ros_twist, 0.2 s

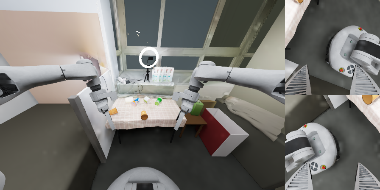R 419 -220 222, -21 26 -94, 83 -46 -31, 119. L 420 220 222, -21 -26 -94, -83 -46 31, 119. Base. Camera 37 24 668, 86 -2 -50, -1 -100 2

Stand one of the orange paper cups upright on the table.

right_twist: {linear: {x: 0.000, y: 0.000, z: 0.000}, angular: {x: 0.00, y: 0.00, z: 0.00}}
right_gripper: {position: 0.119}
left_twist: {linear: {x: 0.000, y: 0.000, z: 0.000}, angular: {x: 0.00, y: 0.00, z: 0.00}}
left_gripper: {position: 0.119}
cmd_vel: {linear: {x: 0.050, y: -0.003}, angular: {z: 0.00}}
